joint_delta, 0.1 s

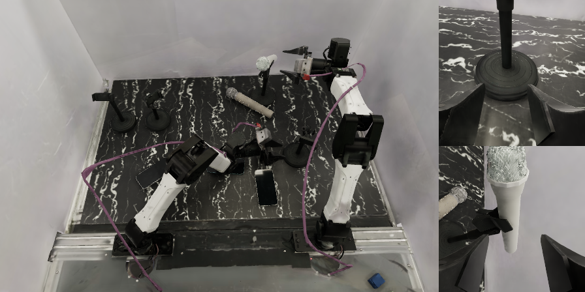R joints -6 126 113 -11 -73 -79, 579 -209 273, 36 92 -14, 56 -9 83, 66. L joints -46 144 78 68 39 -6, 331 -199 55, 8 -100 4, -99 -8 7, 52. Camera -176 27 962, 51 1 -86, -2 -100 -2

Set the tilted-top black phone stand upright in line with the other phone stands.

R500500500500500500501 L497503510494493501499
